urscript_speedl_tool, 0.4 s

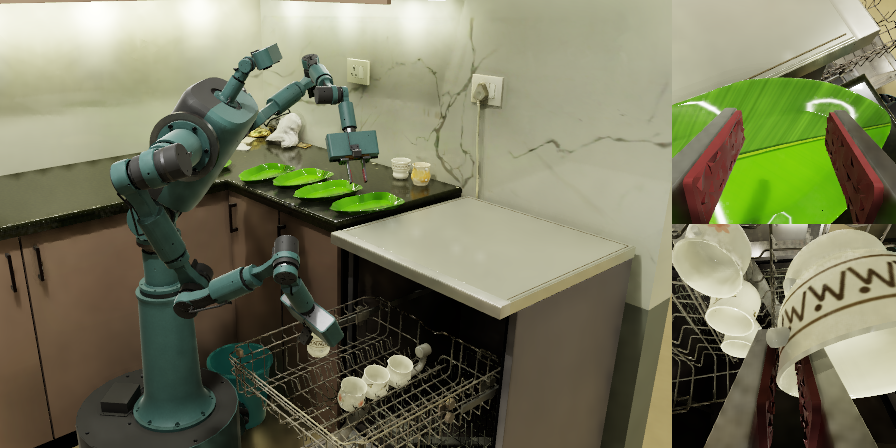R -22 815 1428, 30 82 48, -66 -19 73, 7. L 66 566 1951, 15 81 -57, -98 3 -22, 36. Camera 671, 0 34 94, 100 0 0

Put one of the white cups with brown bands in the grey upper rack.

speedl(in_tool([0.153, -0.165, 0.058, 0.12, 0.04, 0.28]), a=5) # right
rq_move(255) # right
speedl(in_tool([-0.141, -0.211, -0.135, 0.37, 0.07, -0.48]), a=5) # left
rq_move(147) # left
